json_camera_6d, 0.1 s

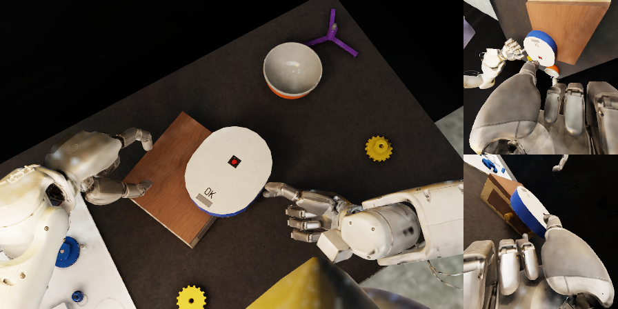R 70 76 874, -98 -19 6, 0 -30 -95, 59, tips -49 -60 198, -48 -131 202, -22 -78 99, -2 -81 93, 16 -87 81. L -147 21 766, 50 22 84, -8 -95 29, 51, tips -48 67 193, -48 132 199, -20 79 100, 0 81 94, 18 85 83. Camera 955, 0 -30 -95
{"right": {"position": [0.070, 0.076, 0.874], "rotation": [-0.198, 0.936, -0.292, 0.000, -0.297, -0.955], "gripper": 0.059, "thumb": [-0.049, -0.060, 0.198], "index": [-0.048, -0.131, 0.202], "middle": [-0.022, -0.078, 0.099], "ring": [-0.002, -0.081, 0.093], "little": [0.016, -0.087, 0.081]}, "left": {"position": [-0.147, 0.021, 0.766], "rotation": [-0.863, 0.210, 0.460, -0.076, -0.953, 0.292], "gripper": 0.051, "thumb": [-0.048, 0.067, 0.193], "index": [-0.048, 0.132, 0.199], "middle": [-0.020, 0.079, 0.100], "ring": [0.000, 0.081, 0.094], "little": [0.018, 0.085, 0.083]}}

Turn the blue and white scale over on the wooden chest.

{"right": {"position": [0.060, 0.074, 0.875], "rotation": [-0.198, 0.936, -0.291, 0.001, -0.296, -0.955], "gripper": 0.060, "thumb": [-0.049, -0.061, 0.198], "index": [-0.048, -0.131, 0.202], "middle": [-0.022, -0.078, 0.099], "ring": [-0.002, -0.081, 0.093], "little": [0.016, -0.087, 0.081]}, "left": {"position": [-0.147, 0.021, 0.766], "rotation": [-0.863, 0.210, 0.460, -0.077, -0.954, 0.291], "gripper": 0.050, "thumb": [-0.048, 0.067, 0.193], "index": [-0.048, 0.132, 0.199], "middle": [-0.020, 0.079, 0.100], "ring": [0.000, 0.081, 0.094], "little": [0.018, 0.085, 0.083]}}
